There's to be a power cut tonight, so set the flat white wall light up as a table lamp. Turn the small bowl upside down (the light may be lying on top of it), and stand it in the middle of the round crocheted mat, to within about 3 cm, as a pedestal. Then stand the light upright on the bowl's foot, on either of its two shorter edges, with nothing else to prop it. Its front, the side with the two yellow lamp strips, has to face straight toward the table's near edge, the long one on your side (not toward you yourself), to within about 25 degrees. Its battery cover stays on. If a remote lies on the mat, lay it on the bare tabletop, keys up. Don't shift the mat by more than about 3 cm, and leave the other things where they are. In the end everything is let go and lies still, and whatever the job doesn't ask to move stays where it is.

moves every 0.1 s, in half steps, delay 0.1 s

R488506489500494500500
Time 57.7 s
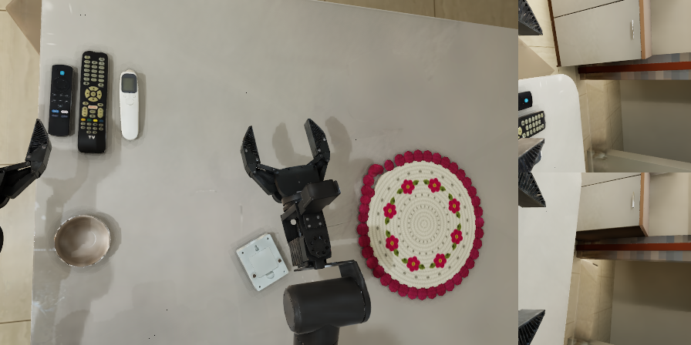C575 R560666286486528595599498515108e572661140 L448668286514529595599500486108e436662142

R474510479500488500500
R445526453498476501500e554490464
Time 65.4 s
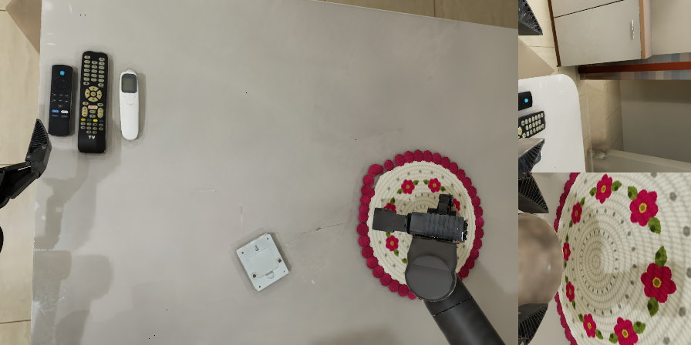C575 R676694226573567488517499599099e628612157 L448668286514529595599500486108e436662142

R549520501495500485490
R527512500498500492490
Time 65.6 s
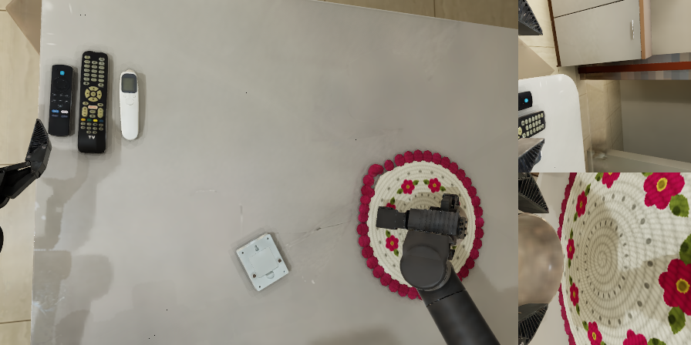C575 R682696226577562486518500598099e626615158 L448668286514529595599500486108e436662142

R509504503
R503498503
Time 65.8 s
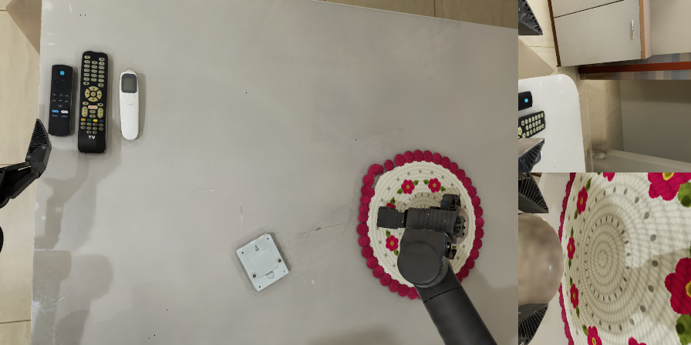C575 R683697226578562486518500598099e625616159 L448668286514529595599500486108e436662142

R499498504
hold
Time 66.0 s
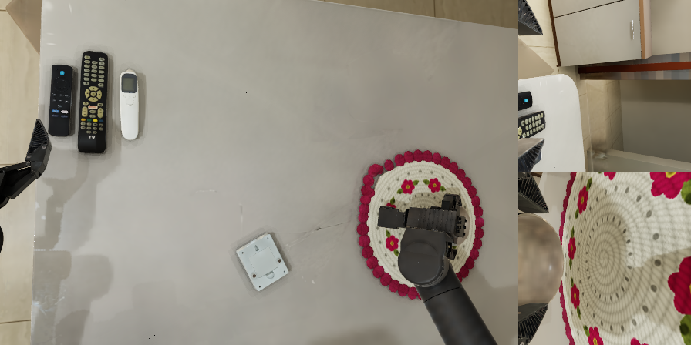C575 R683696226577562486518500598099e625616159 L448668286514529595599500486108e436662142

hold
R496506501
R496512499
R492526494
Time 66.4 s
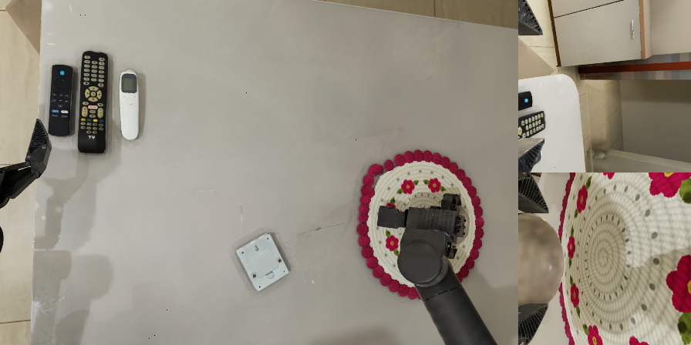C575 R683697226577562486517500598099e625617159 L448668286514529595599500486108e436662142

R489534491
R485538492
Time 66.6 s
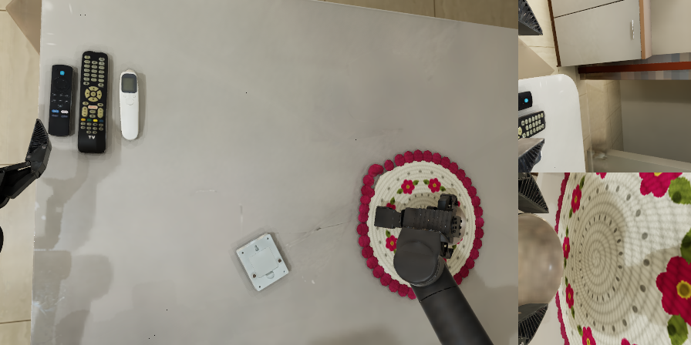C575 R682701225577562486518500598099e624619159 L448668286514529595599500486108e436662142

R488534495
R487528498
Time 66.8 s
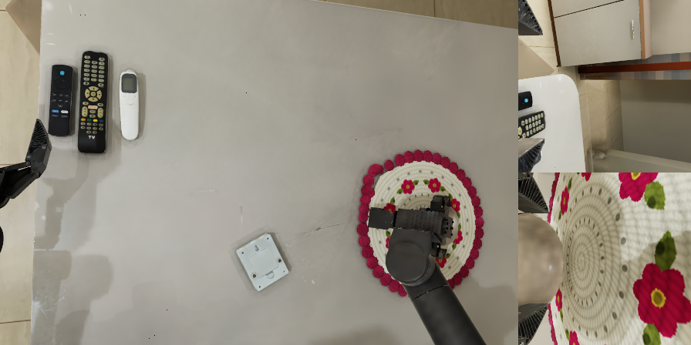C575 R680704225577562486517500598099e623620160 L448668286514529595599500486108e436662142

R485524499
R480530498
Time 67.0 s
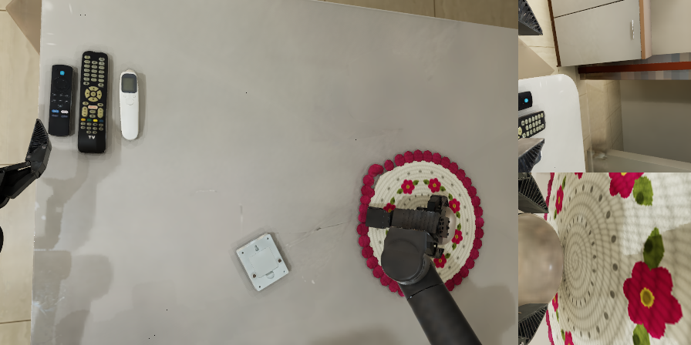C575 R680705225578561486518499598100e622622161 L448668286514529595599500486108e436662142

R479536499
R482528497
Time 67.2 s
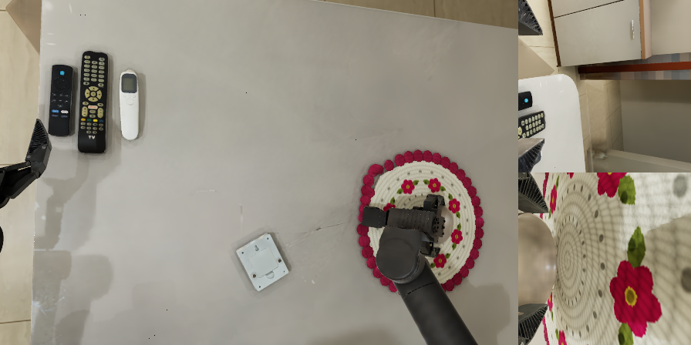C575 R679707226578561487518499598100e621623161 L448668286514529595599500486108e436662142

R486520496
R491514497498500501514
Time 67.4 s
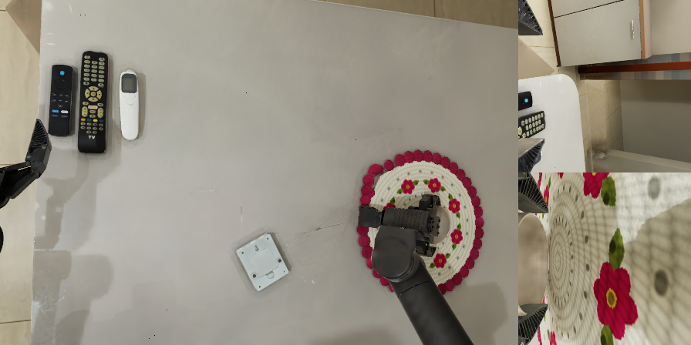C575 R678708226578561487518499598099e620624162 L448668286514529595599500486108e436662142

R492510496498500501510
R495506497498500501508
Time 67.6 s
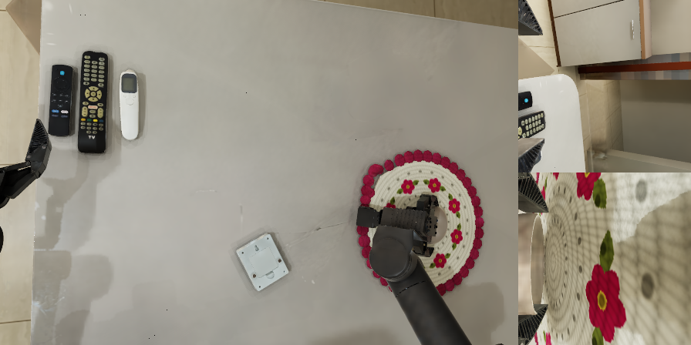C575 R677709226578561486518500598102e619625162 L448668286514529595599500486108e436662142

hold
hold
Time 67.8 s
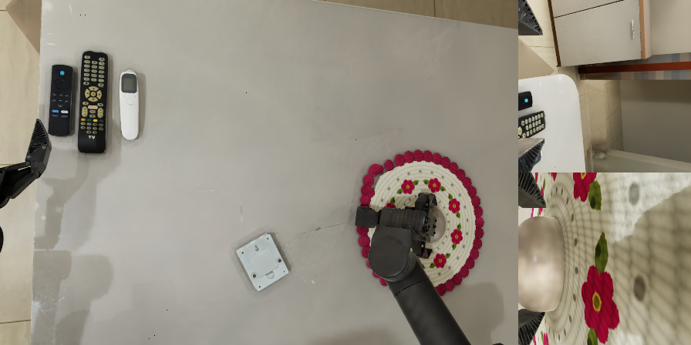C575 R677710225578561486518500598108e619625162 L448668286514529595599500486108e436662142

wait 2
R494490500
R490478501
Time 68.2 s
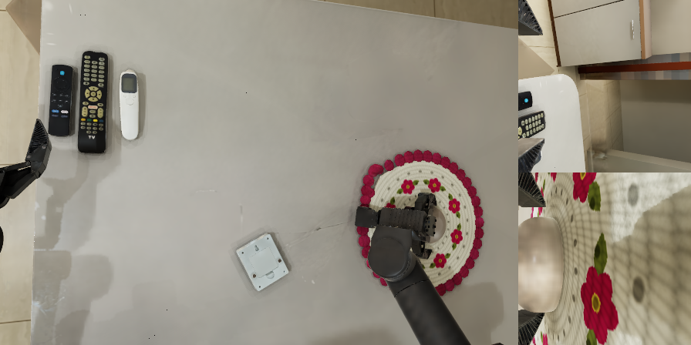C575 R676709225578561485518501598108e620624162 L448668286514529595599500486108e436662142

R478454505501498502500
R468436506
